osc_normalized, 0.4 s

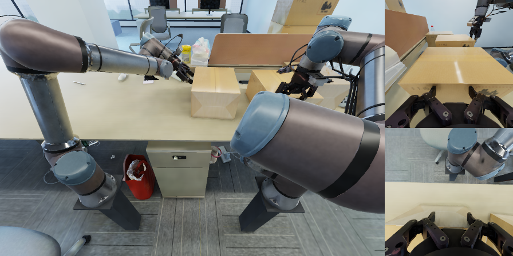R 281 -451 137, 3 0 -100, 0 100 0, 87. L 520 -14 140, -6 -77 -64, -100 8 0, 88. Camera -278 -18 514, 72 1 -69, 1 -100 0

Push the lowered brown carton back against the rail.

[0.133, -0.051, 0.008, 0.002, -0.016, -0.016, -1.00, 0.034, -0.087, 0.000, -0.039, -0.003, -0.034, -1.00]
